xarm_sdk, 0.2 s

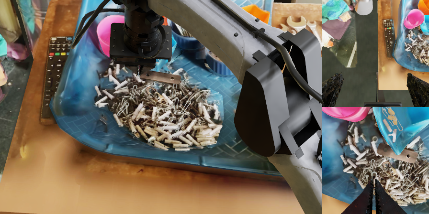R 366 70 96, 10 10 -99, 8 -99 -10, 5. L 272 324 296, 45 1 -90, 0 -100 -1, 94. Camera -119 -3 717, 54 4 -84, 6 -100 0
right.set_servo_cartesian([365.6, 70.3, 95.7, -174.4, -6.3, 3.9])
right.set_gripper_position(49)
left.set_servo_cartesian([271.6, 323.8, 295.6, -179.5, -26.5, -0.3])
left.set_gripper_position(850)

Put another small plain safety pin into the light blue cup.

right.set_servo_cartesian([402.2, 64.2, 116.5, -172.4, -13.3, 10.0])
right.set_gripper_position(0)
left.set_servo_cartesian([271.5, 323.7, 295.7, -179.6, -26.5, -0.3])
